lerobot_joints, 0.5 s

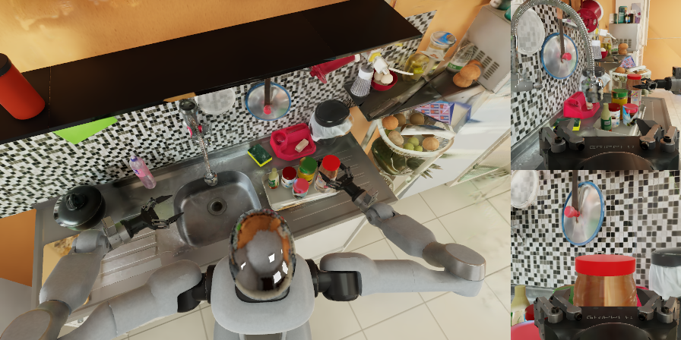R joints -48 -1 -26 105 78 35 -17, 508 -318 171, 83 56 0, 56 -83 0, 88. L joints 22 42 48 -121 -93 -28 60, 302 289 289, 55 -82 -18, -83 -56 0, 85. Camera -177 11 1243, 54 -1 -84, -5 -100 -2
{"right_j1.pos": -47.8, "right_j2.pos": -0.8, "right_j3.pos": -25.9, "right_j4.pos": 105.0, "right_j5.pos": 78.2, "right_j6.pos": 35.4, "right_j7.pos": -16.8, "right_grip.pos": 87, "left_j1.pos": 22.4, "left_j2.pos": 42.0, "left_j3.pos": 47.7, "left_j4.pos": -121.4, "left_j5.pos": -93.2, "left_j6.pos": -27.9, "left_j7.pos": 59.8, "left_grip.pos": 84}

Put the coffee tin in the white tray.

{"right_j1.pos": -47.8, "right_j2.pos": -5.2, "right_j3.pos": -26.1, "right_j4.pos": 107.7, "right_j5.pos": 81.2, "right_j6.pos": 36.4, "right_j7.pos": -17.9, "right_grip.pos": 88, "left_j1.pos": 18.1, "left_j2.pos": 50.9, "left_j3.pos": 47.2, "left_j4.pos": -120.8, "left_j5.pos": -101.3, "left_j6.pos": -23.1, "left_j7.pos": 65.9, "left_grip.pos": 94}
